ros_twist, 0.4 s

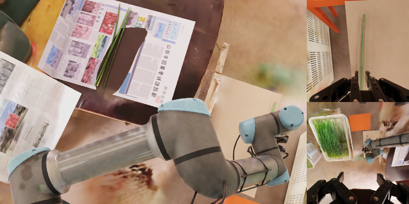R 380 -329 598, 47 4 -88, -2 100 3, 88. L 621 -195 -92, 0 0 -100, -4 100 0, 22. Camera 163 53 1363, 25 13 -96, 46 -89 0

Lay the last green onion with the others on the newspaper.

right_twist: {linear: {x: 0.000, y: 0.000, z: 0.000}, angular: {x: 0.00, y: 0.00, z: 0.00}}
right_gripper: {position: 0.088}
left_twist: {linear: {x: -0.001, y: -0.001, z: 0.000}, angular: {x: 0.00, y: 0.00, z: 0.00}}
left_gripper: {position: 0.022}
